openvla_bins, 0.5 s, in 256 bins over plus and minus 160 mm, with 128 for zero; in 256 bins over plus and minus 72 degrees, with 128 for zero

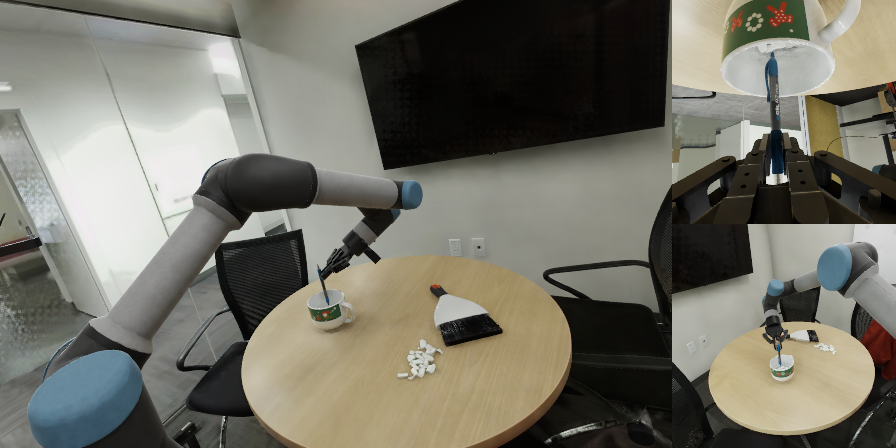R -33 153 1007, -71 71 -2, 22 20 -96, 10. Camera 559, -23 -94 -25

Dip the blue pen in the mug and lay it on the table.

130 136 129 128 128 128 0
